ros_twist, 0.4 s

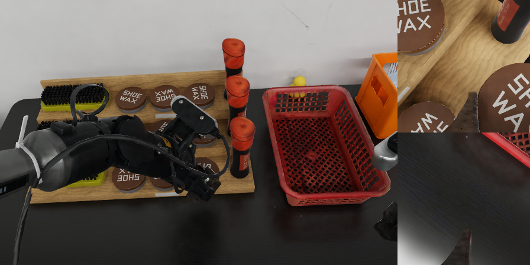R 211 -231 149, 25 13 -96, 56 -83 4, 82. L 327 44 93, 33 -44 -83, -79 -61 1, 65. Camera 0 34 569, 66 2 -75, -3 -100 -4

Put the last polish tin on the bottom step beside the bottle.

right_twist: {linear: {x: 0.000, y: 0.000, z: 0.000}, angular: {x: 0.00, y: 0.00, z: 0.00}}
right_gripper: {position: 0.082}
left_twist: {linear: {x: 0.077, y: -0.014, z: -0.068}, angular: {x: -0.01, y: 0.01, z: 0.02}}
left_gripper: {position: 0.055}
